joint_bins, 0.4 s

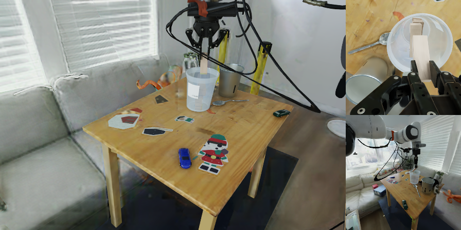R joints -4 20 -2 -71 -3 93 54, 662 -90 198, 1 -6 -100, 87 49 -2, 24. Camera 323 605 420, 48 -71 -52, -83 -56 0

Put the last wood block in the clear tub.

129 124 128 114 128 139 130 0
